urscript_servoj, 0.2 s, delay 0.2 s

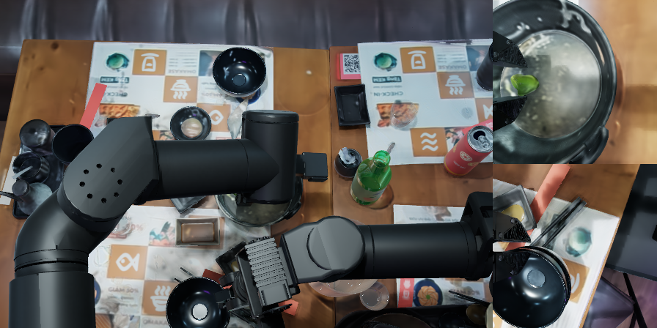R joints -65 -26 91 -116 32 -15 75, 235 85 81, -4 22 -97, -29 93 22, 12. L joints 87 172 64 -85 57 70 -25, 458 66 34, 8 14 -99, -100 -4 -8, 38. Camera 144 51 1057, 34 1 -94, 2 -100 0
servoj([-1.1358, -0.4543, 1.5952, -2.0299, 0.5598, -0.2618, 1.3114]) # right
rq_move(227) # right
servoj([1.5187, 2.9942, 1.1251, -1.4880, 0.9975, 1.2286, -0.4298]) # left
rq_move(165) # left

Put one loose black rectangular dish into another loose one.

servoj([-1.1302, -0.4552, 1.5972, -2.0285, 0.5591, -0.2631, 1.3068]) # right
rq_move(214) # right
